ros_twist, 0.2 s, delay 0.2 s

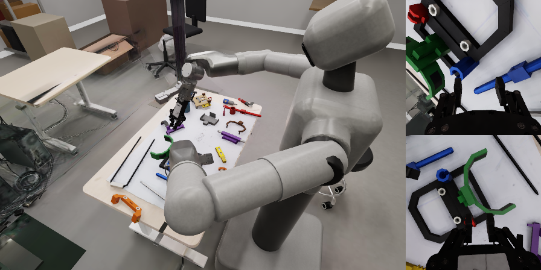R 545 -6 186, 19 46 -86, 91 -40 -1, 18. L 453 133 86, 40 -38 -83, -56 62 -55, 43. Camera 95 614 844, 32 -65 -69, -90 -44 0

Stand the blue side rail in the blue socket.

right_twist: {linear: {x: -0.002, y: 0.002, z: 0.000}, angular: {x: 0.00, y: 0.00, z: 0.00}}
right_gripper: {position: 0.019}
left_twist: {linear: {x: -0.009, y: 0.017, z: -0.012}, angular: {x: 0.39, y: 0.14, z: -0.55}}
left_gripper: {position: 0.042}
